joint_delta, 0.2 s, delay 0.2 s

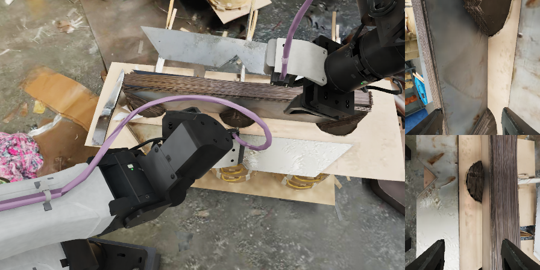R joints 13 92 71 -57 -27 -75, 298 -84 146, 7 48 -87, 100 -1 8, 44. L joints -49 73 25 -3 -36 55, 260 81 83, 78 0 -63, -63 2 -78, 45. Camera 50 -5 559, 37 13 -92, 15 -99 -8

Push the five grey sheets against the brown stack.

R496514516444479486501 L500500500500500500501
